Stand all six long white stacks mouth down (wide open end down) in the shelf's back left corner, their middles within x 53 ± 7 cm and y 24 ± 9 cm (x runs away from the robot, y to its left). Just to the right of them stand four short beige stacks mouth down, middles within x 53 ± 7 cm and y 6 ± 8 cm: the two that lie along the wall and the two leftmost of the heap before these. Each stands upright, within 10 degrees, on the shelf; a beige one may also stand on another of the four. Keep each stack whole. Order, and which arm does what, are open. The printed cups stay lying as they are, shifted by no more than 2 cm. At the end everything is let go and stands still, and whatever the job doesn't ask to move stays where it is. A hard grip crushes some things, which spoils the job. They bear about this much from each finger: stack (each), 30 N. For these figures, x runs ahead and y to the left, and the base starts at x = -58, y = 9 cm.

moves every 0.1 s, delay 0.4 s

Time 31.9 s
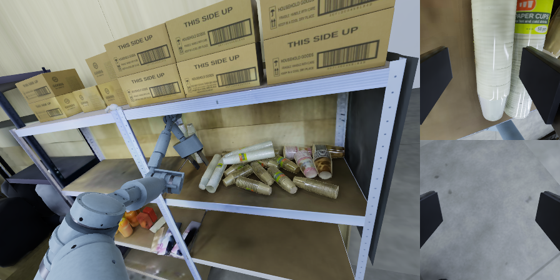C525 R655731226546582533562497421088e553659141 L457640461537592488587462468062e419601390 E554532

L505515497e497506497
L502508498500500500495
L500502499500500500495
L500501500499500500493
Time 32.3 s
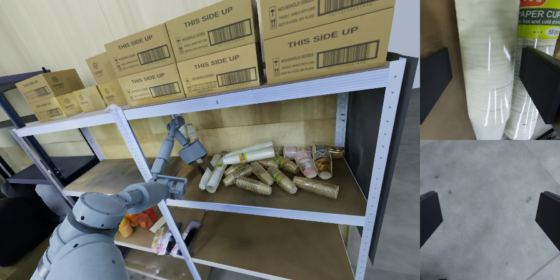C525 R655731226546582533562497421088e553659141 L461650460540591487585458468062e420606388 E554532

L500500500500500500493
L500500500500500500495
hold
hold
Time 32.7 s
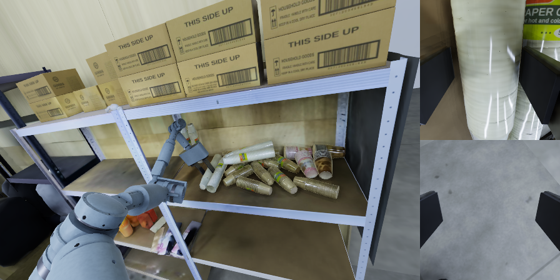C525 R655731226546582533562497421088e553659141 L462651460541591487585458468055e419608387 E554532

hold
hold
L500500500500500500495
L501500500500500500495
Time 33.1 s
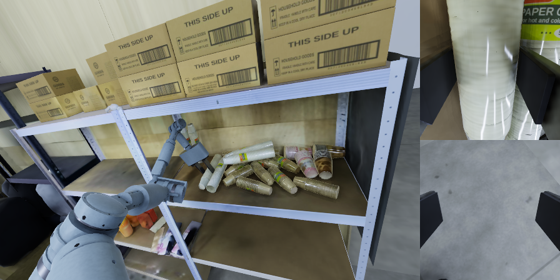C525 R655731226546582533562497421088e553659141 L462651460540591487585458468051e419607388 E554532

L501500500500500500493
L500500500500500500493
L500500500500500500493
L500500500500500500495
L497491502502502503495
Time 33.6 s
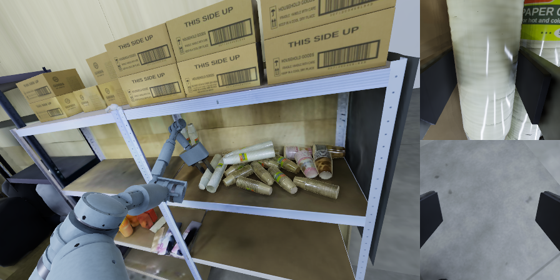C525 R655731226546582533562497421088e553659141 L462651460540591487585458468046e419607388 E554532

L495482503504504506507
L489479507508509514500
L484476512511514521500
L484476514512516524500
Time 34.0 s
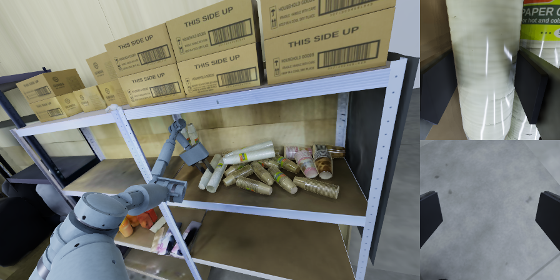C525 R655731226546582533562497421088e553659141 L461651459538591487585460467045e419606388 E554532

L486476515512517524500
L490478515512519524500
L493479515511519525500
L495479514510519525500
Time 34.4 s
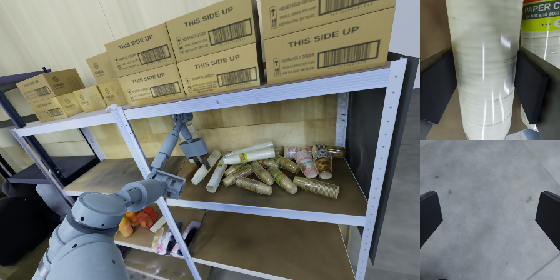C525 R655731226546582533562497421088e553659141 L455642463510599496585489448046e419599392 E554532

L496479514509519525500
L498480514508519525500
L499480515508519526500
L500481515508518526500
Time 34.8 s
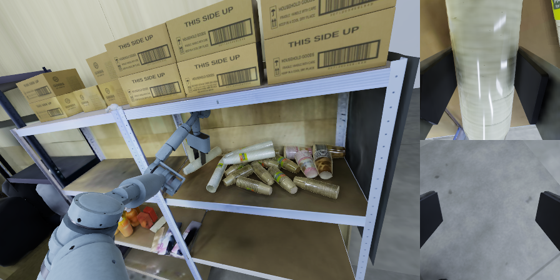C525 R655731226546582533562497421088e553659141 L451633469475596514563527428046e422592395 E554532

L501482514507518526500
L502482514507519526500
L502482513506519526500e499506499
L504484512505519527500e498509498
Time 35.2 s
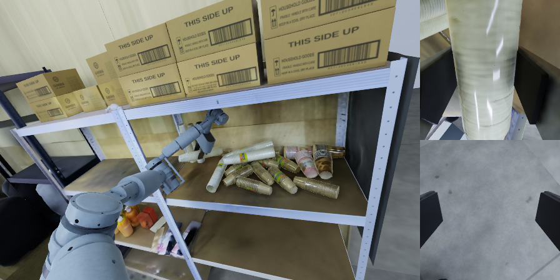C525 R655731226546582533562497421088e553659141 L450625476447578534526553419046e424588397 E554532

L506487512505518526500
L509490511504519526500
L509490511504519527500
L511493511503519526500
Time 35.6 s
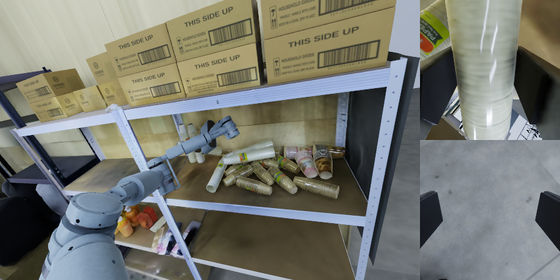C525 R655731226546582533562497421088e553659141 L451617482435550557480561423046e424587397 E554532

L513496511502520526500e481508497
L512498513501521526500e476509495
L512504514500520525500
L507504518500519524500
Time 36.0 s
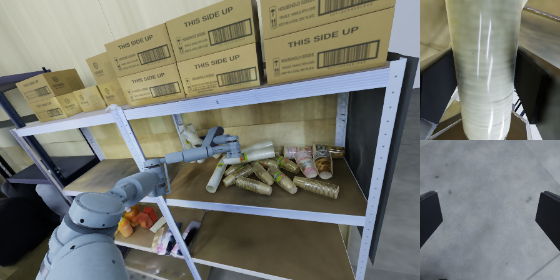C525 R655731226546582533562497421088e553659141 L455612487441522577438548438046e419587397 E554532

L503505521499519522500
L498505519499515517500e470493495
L495504516500511513500e476500494
L496505508500505506500
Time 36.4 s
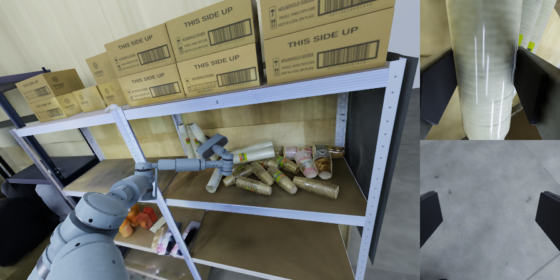C525 R655731226546582533562497421088e553659141 L461613495463504593409519463046e409587396 E554532

L497501502
hold
hold
hold
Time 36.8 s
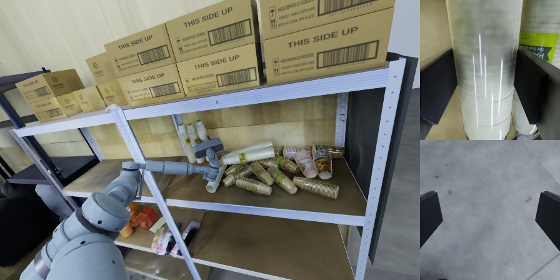C525 R655731226546582534562497421088e553659141 L459615501479500598402501479046e400583394 E554532

L500503499499500501500
L501506498497500501500
L501507498
L500507500
L500504500500500500516e499509497
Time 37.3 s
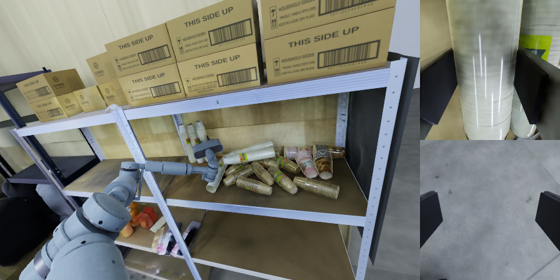C525 R655731226546582533562497421088e553659141 L459615501479501598402500479046e400583394 E554532

L500501500500500500516e498508498
L499502500500500500506
hold
hold
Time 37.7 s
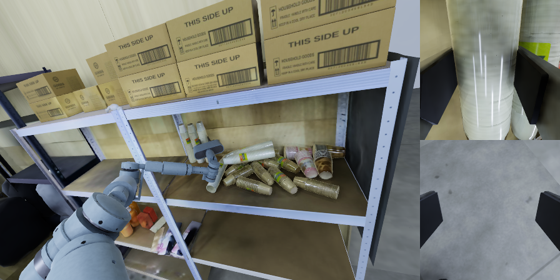C525 R655731226546582533562497421088e553659141 L460617500479502598402500479055e400584394 E554532

hold
hold
hold
hold
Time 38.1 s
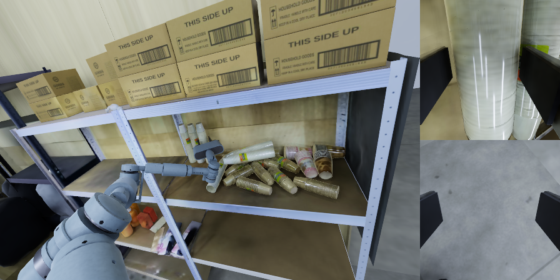C525 R655731226546582533562497421088e553659141 L459617500479502598402500479062e399586393 E554532

hold
L503499487
L505499474
L512502469496499491500
L517503469491497483500
L522503472488495477500
L525502474486495473500
L527502474485495471500
L527501474485495471500e513518497
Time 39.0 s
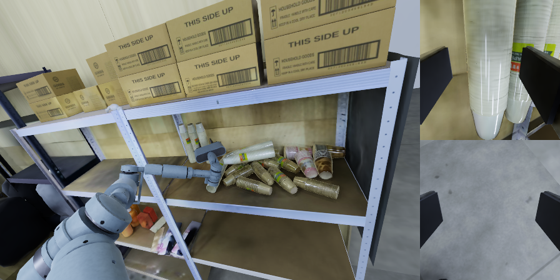C525 R655731226546582533562497421088e553659141 L464618489478510597403510477062e400587393 E554532

L528501474486495472500e514519496
L527502474485494472500
L528503475485494472500
L528503475485495472500
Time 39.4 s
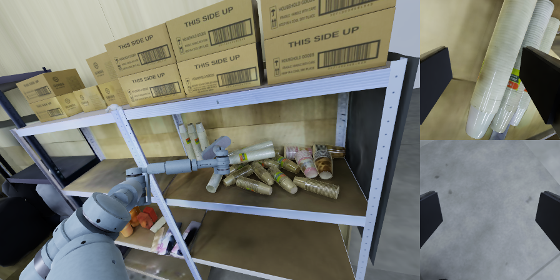C525 R655731226546582533562497421088e553659141 L475619478480539590417542463062e404592393 E554532

L528505476484495473500
L528506478484494473500
L530510480484494473500
L530512482483494473500
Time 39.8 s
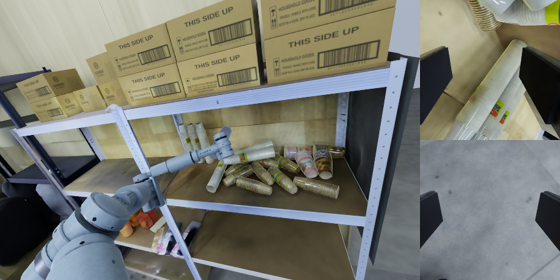C525 R655731226546582533562497421088e553659141 L486621467494563578443562446062e410600391 E554532

L528511485483494476500
L526508488483494478500
L520505491486495484500
L515502494489496489500
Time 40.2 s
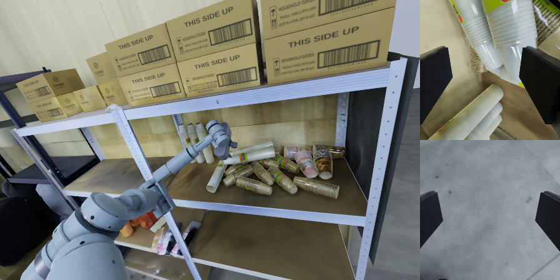C525 R655731226546582533562497421088e553659141 L499624458518577562476564427062e414608388 E554532

L508500497494498494500
L502499500
L500500500
hold
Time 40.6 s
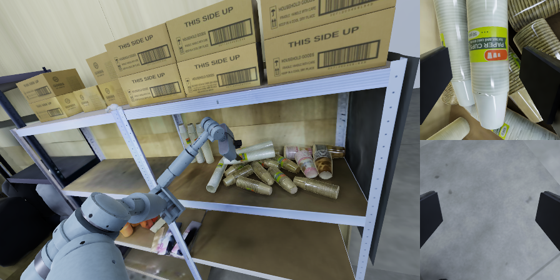C525 R655731226546582533562497421088e553659141 L508627454533582547496551414062e419614385 E554532

hold
L503504503
L506508506
L508514509500501499500
L510518510
L509520511
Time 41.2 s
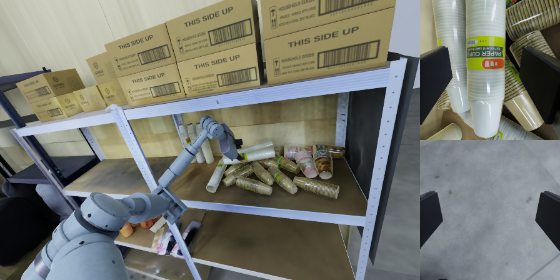C525 R655731226546582533562497421088e553659141 L509627455535582546498550413062e420615384 E554532

L509520510
L507516508
L505513506
L503507503499500500495
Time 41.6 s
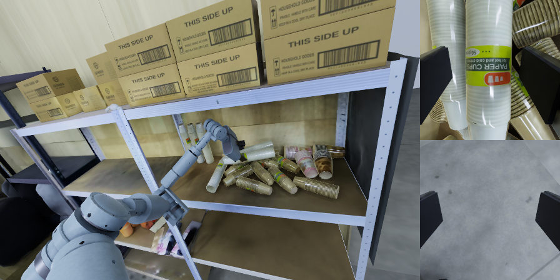C525 R655731226546582533562497421088e553659141 L513633459537581546498550413062e422616383 E554532

L501502500499500500495
L500500500500501500493
L500500500500501500493
hold
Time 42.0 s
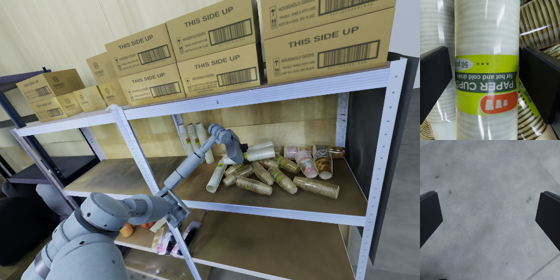C525 R655731226546582533562497421088e553659141 L515639462536582545498549413059e424617383 E554532

hold
hold
hold
L500500500500500500495
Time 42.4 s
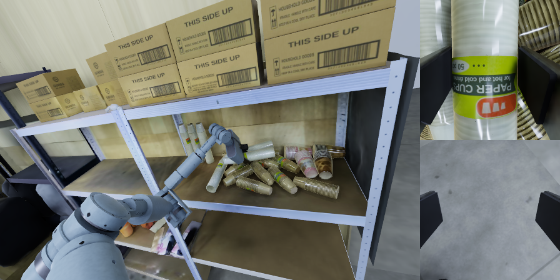C525 R655731226546582533562497421088e553659141 L515639462536582545497549413052e424617383 E554532

L500500500500500500495
L500500500500500500493
L500500500500500500493
L500501500500500500493
L500500500500500500493
L500500500500500500495
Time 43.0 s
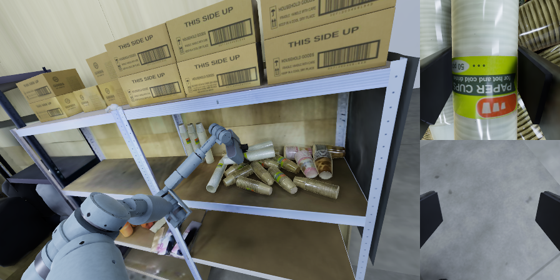C525 R655731226546582533562497421088e553659141 L515639462536582545497549413047e424617383 E554532

L494490501503501501507
L488481502505502503500
L471475506510506506500
L456473509514509509500
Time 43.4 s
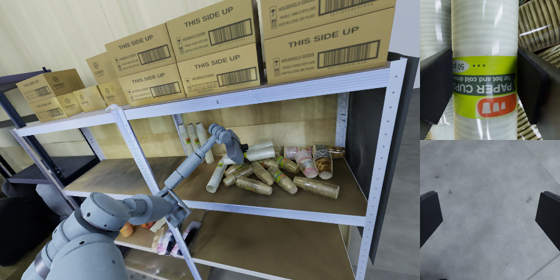C525 R655731226546582533562497421088e553659141 L515639462536582545497549413046e423617383 E554532

L445474511517509512500
L443474513518509514500
L442476513518508516500
L442476514518508516500
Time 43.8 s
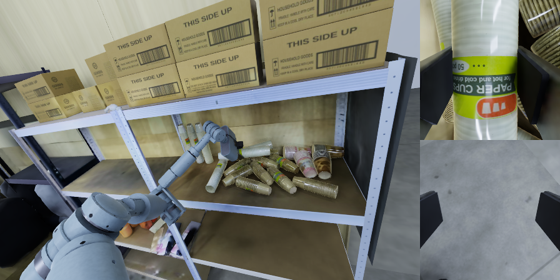C525 R655731225547582533561497421088e553659141 L505630464534578552485559421046e413613384 E554532

L442477515517508517500
L441479515516507519500
L442483519515506523500
L443485522514505525500
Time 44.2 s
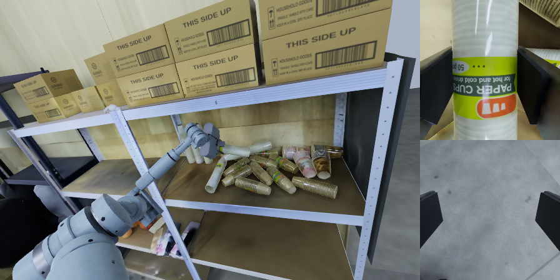C525 R655731226547582534562497421088e553659141 L480619469526569568461572442046e393608380 E554532

L447493526512504527500
L449500528511503530500
L452505529510503531500
L454508530509503531500
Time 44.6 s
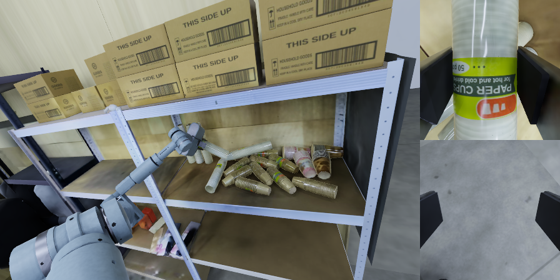C525 R655731226547582534562497421088e553659141 L456610476512558581433565464046e379603375 E554532

L458511529508503530500
L462512527507502528500
L471511521505501522500e492487500
L478508516504501516500e494489500
